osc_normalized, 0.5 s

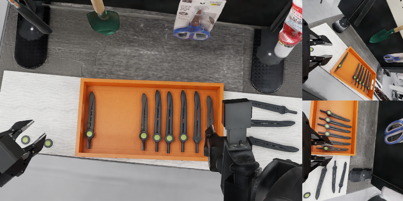R 422 -159 86, 52 5 -85, 11 -99 0, 30. L 382 231 123, 64 -34 -68, -65 -71 -26, 30. Camera 298 -21 950, 21 2 -98, 9 -100 0

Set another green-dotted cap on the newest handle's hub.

[-0.122, -0.405, 0.001, -0.050, 0.317, 0.074, 0.42, 0.002, 0.000, 0.000, 0.000, 0.000, 0.000, 0.42]
